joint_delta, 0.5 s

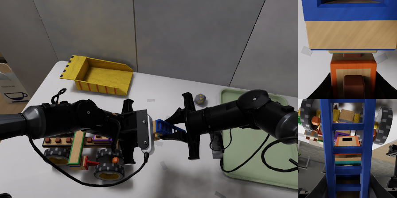R joints 27 101 -66 63 54 59, 276 13 193, -6 80 -60, -94 -24 -23, 31. L joints -33 85 -43 -49 21 89, 272 63 156, 36 -55 -76, -93 -27 -25, 31. Camera -20 -9 693, 61 14 -78, 22 -97 0

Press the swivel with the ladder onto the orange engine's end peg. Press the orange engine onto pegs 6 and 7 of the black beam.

R509508498500494499469 L500499495499504497469
